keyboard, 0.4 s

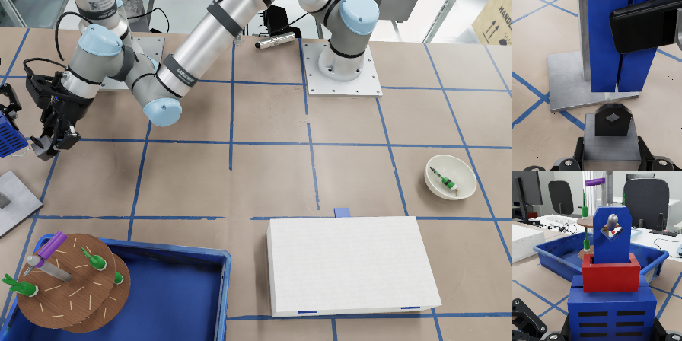R -523 617 431, 59 28 -76, -79 1 -61, 63. L -474 713 467, -57 69 -45, -62 0 79, 45. Camera 813, 5 86 50, 100 -6 0

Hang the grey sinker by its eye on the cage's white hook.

R> x40 L> a8 f5 s6 k1 j1 x40
